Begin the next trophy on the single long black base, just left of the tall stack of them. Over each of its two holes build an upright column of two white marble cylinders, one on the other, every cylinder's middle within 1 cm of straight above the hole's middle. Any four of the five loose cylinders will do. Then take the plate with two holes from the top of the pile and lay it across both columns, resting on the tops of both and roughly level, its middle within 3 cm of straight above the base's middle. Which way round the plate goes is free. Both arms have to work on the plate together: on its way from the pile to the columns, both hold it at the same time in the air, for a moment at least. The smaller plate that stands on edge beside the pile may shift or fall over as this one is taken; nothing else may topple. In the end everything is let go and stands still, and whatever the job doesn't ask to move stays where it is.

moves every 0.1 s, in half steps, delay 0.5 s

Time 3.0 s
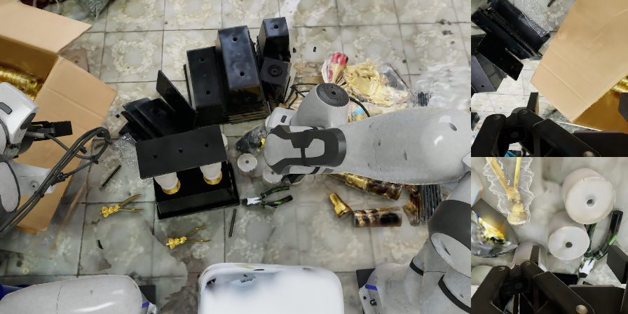C569 R523767345476597490537500407076e579620282 L399689339498588548400502492088e426645191

R495522496
R492542498
R490560497
R488568499500498494500
R489570501500498494500
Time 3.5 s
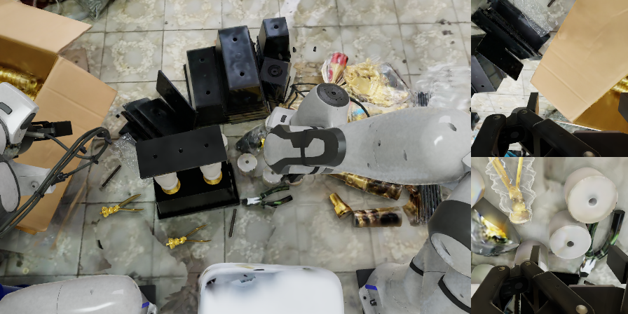C569 R522767345476597491537500407076e578620282 L399689339498588548400502492088e426645191

R490562506500498494500
R494552509
R497536510
R499522510
R500512508
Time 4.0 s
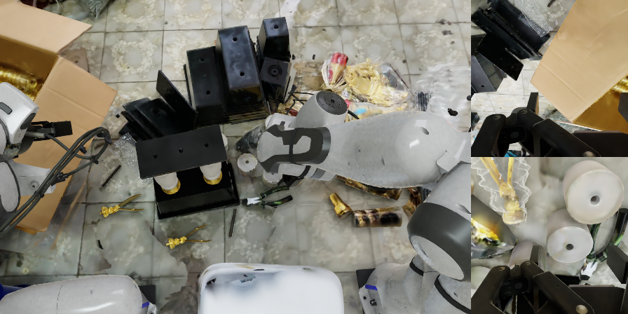C569 R520772343474596490536501407076e572622283 L399689339498588548400502492088e426645191

R500508506
R498506506500500500460
R499506504500500500460
R501506504500500500460
R501506502500500500460
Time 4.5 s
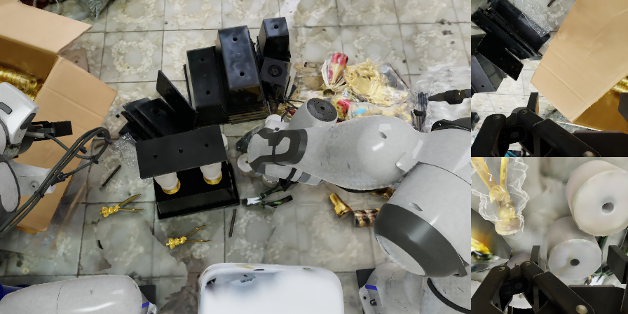C569 R519779343476597490537500407076e563626285 L399689339498588548400502492088e426645191

R502500501500500500460
R502500501501500498460
R502500501501500498460
hold
hold
